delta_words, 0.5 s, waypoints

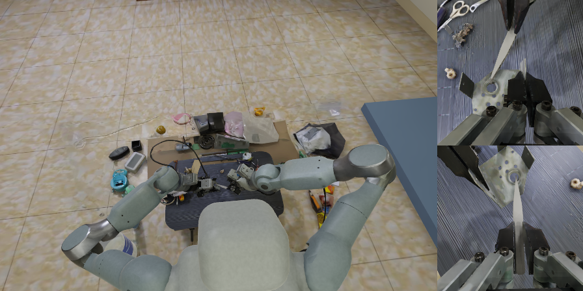R 19 1121 522, -49 84 25, 46 1 89, 9. L -42 1122 511, 63 75 18, 3 21 -98, 2. Camera 1217, -2 83 56, 100 3 0

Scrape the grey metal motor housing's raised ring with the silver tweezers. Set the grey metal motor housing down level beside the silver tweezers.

R right 2 down 4 near 4 tipaway 0 close 9 L right 0 close 2
